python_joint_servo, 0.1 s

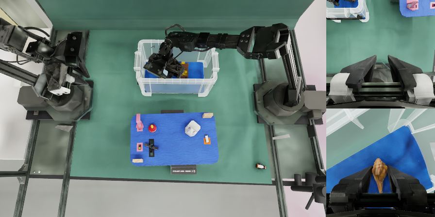R joints -18 36 -15 22 68 -88, 98 44 45, -31 14 -94, 48 88 -2, 28. L joints -14 -45 27 5 84 -14, -34 275 313, 0 -42 -91, -100 -1 1, 21. Camera -302 24 873, 30 2 -95, 2 -100 -1
right.servo_j([-0.313, 0.626, -0.268, 0.380, 1.187, -1.528])
right.gripper.move(0.028)
left.servo_j([-0.252, -0.792, 0.479, 0.094, 1.463, -0.238])
left.gripper.move(0.021)

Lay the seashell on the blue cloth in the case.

right.servo_j([-0.316, 0.628, -0.264, 0.382, 1.191, -1.528])
right.gripper.move(0.021)
